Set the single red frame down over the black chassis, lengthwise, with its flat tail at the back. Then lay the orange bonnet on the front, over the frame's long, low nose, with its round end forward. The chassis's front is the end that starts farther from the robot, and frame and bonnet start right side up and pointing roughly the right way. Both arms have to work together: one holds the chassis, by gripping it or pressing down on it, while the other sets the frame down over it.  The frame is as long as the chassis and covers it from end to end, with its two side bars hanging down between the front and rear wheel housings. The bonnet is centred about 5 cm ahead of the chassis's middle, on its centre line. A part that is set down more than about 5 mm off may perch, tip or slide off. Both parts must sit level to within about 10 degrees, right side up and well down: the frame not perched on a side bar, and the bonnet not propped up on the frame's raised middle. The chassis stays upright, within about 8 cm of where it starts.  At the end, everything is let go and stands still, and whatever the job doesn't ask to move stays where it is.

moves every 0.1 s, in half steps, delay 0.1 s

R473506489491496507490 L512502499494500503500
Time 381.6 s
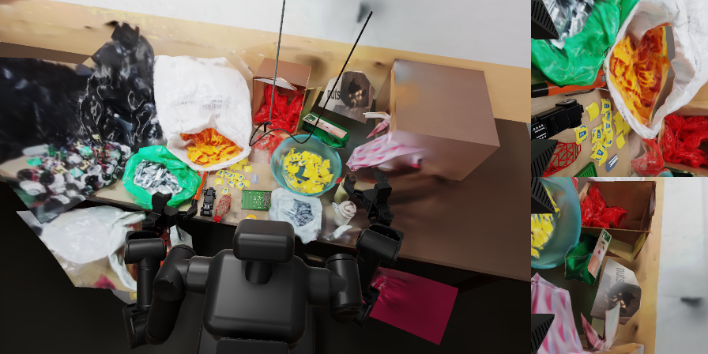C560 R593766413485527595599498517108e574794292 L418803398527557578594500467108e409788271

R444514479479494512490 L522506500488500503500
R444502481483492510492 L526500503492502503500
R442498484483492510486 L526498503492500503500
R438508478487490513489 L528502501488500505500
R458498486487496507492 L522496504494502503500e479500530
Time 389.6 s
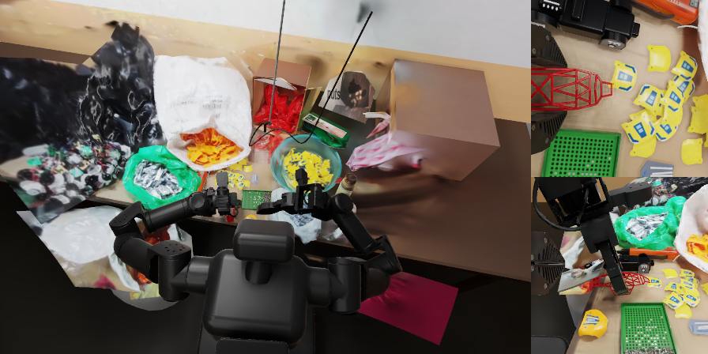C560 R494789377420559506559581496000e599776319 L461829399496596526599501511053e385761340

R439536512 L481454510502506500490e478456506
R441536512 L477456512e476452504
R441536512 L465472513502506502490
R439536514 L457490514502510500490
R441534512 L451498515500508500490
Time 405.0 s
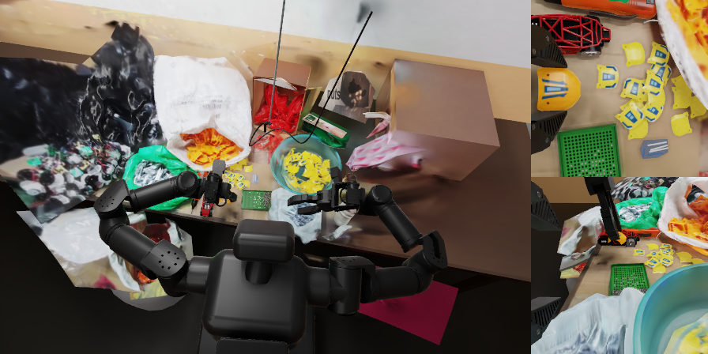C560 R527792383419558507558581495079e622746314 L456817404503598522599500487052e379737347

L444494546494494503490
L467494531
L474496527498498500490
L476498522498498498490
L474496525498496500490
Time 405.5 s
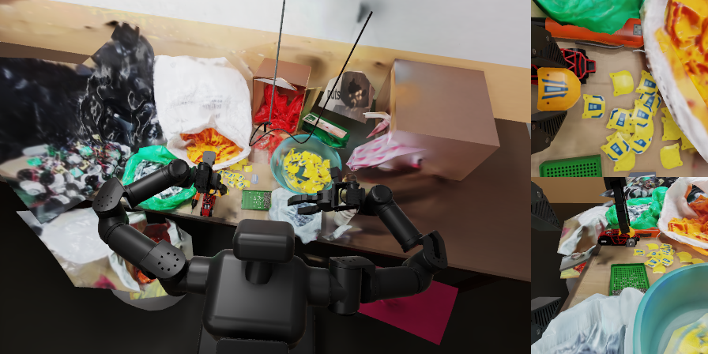C560 R527792383419558507558581495079e622746314 L445817412501598517599500490052e379735348

L478496520498498500490
L483496516
L487496513498498500490
L489496513
L491498511
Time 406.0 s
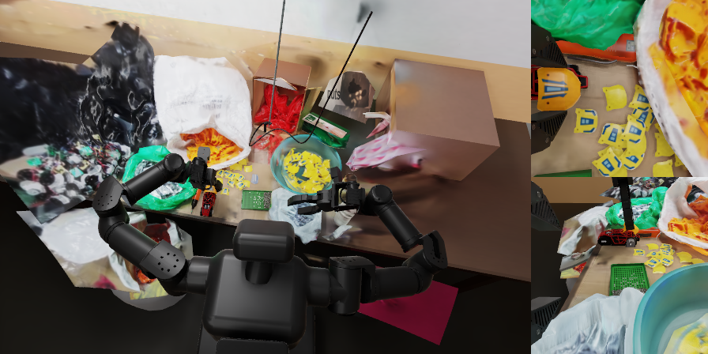C560 R527792383419558507558581495079e622746314 L440817415501599515600501492052e380734348

L491498509
L491498511498500500490
L493498511
L499498506
hold
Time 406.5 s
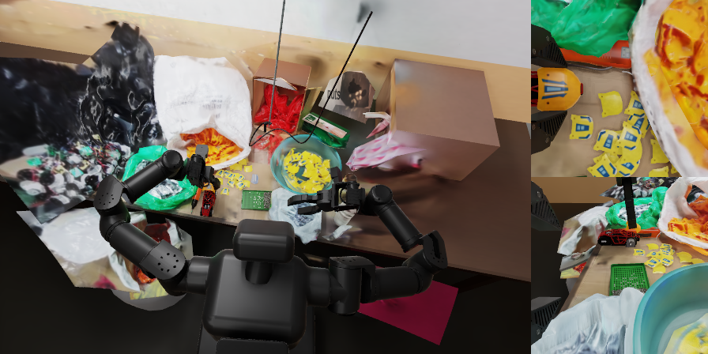C560 R527792383419558507558581495079e622746314 L438817417501599514600501492052e381734349

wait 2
L502512500
L500524500
L498526498
L498522496
L500518498
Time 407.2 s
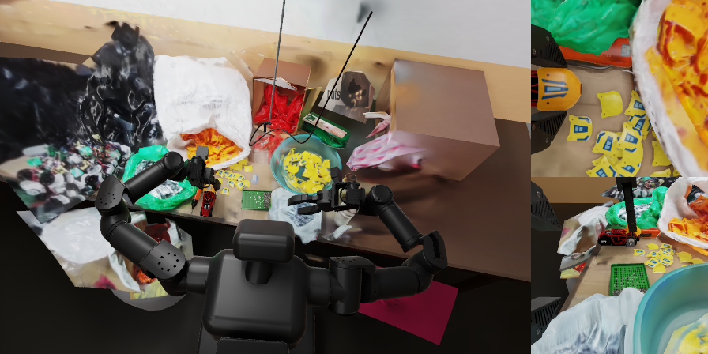C560 R527792383419558507558581495079e622746314 L438820417501599514600500492052e381735350

L500518498
L500516500
L498516500
L498516500
L498514498
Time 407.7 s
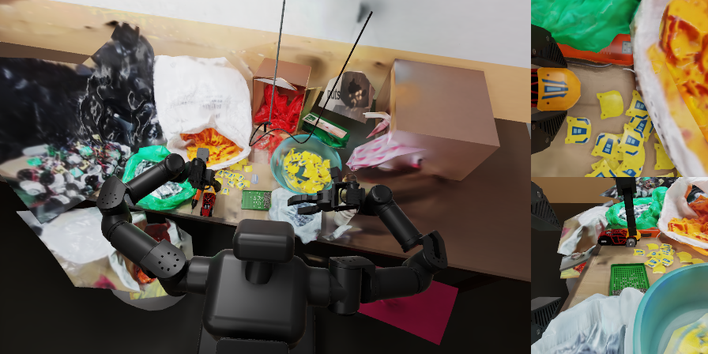C560 R527792383419558507558581495079e622746314 L438823417501599514600500492052e381736350

L500508498
hold
hold
hold
L500502500500498500520
L500502500500500500520
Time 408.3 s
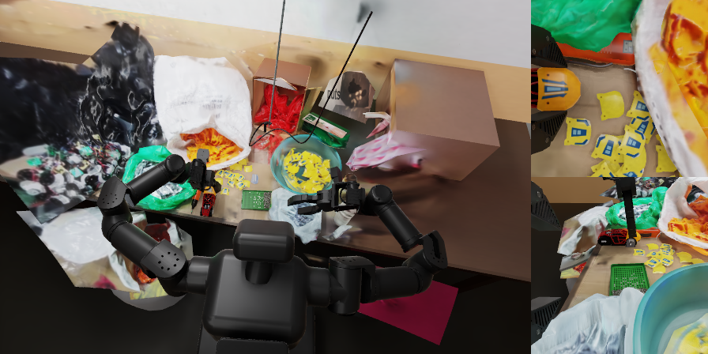C560 R527792383419558507558581495079e622746314 L438824417501599514600500492052e381736350

L500500498500500500516
L500500500500500500507
hold
hold
hold
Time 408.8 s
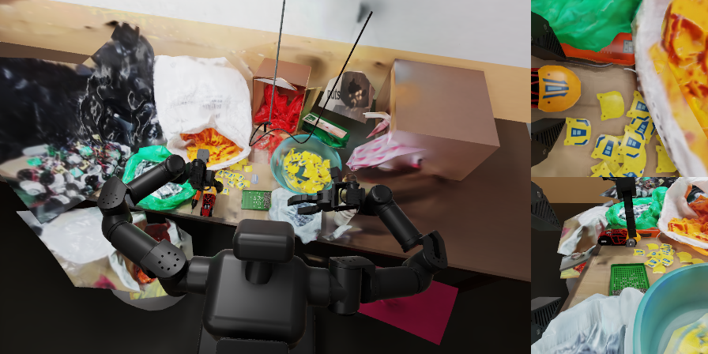C560 R527792383419558507558581495079e622746314 L438825417501599514600500492071e381736349

hold
L499458488500500500506
L498418476500500500506
L498404458504500498519
L498416436504500498517
L499454454502502500512
L505480487502502500505
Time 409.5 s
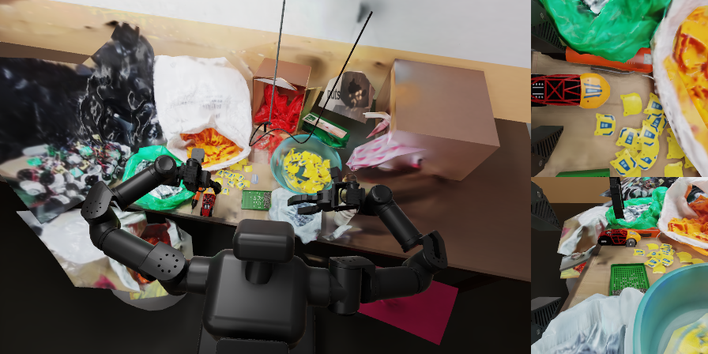C560 R527792383419558507558581495079e622746314 L437809406501599513600500493088e375732342

L502494502
L502496502
L500496502
L500496502
hold
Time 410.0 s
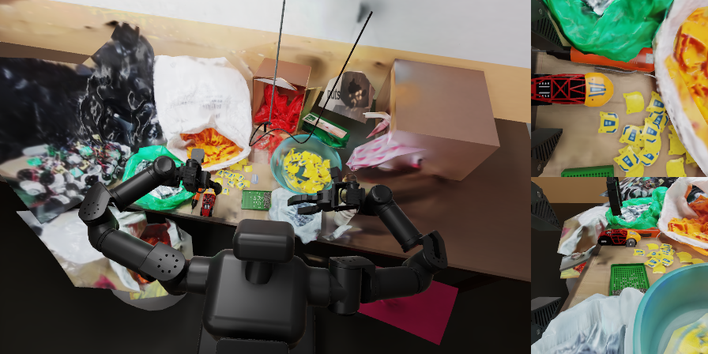C560 R527792383419558507558581495079e622746314 L437808406501599514600500492091e374731341

hold
hold
hold
hold
hold
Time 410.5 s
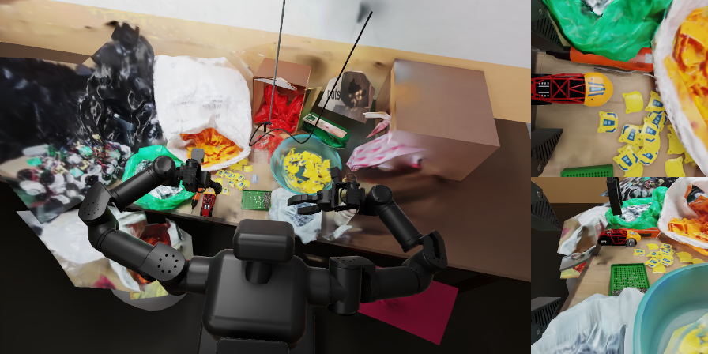C560 R527792383419558507558581495079e622746314 L437807406501599514600500492091e374731341

hold
hold
hold
hold
hold
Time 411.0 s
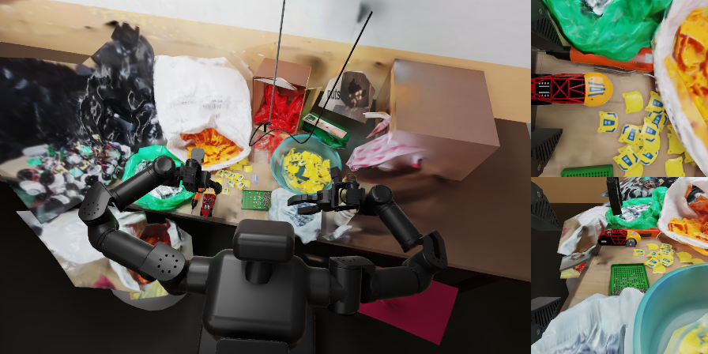C560 R527792383419558507558581495079e622746314 L437807406501599514600500492091e374731341

done
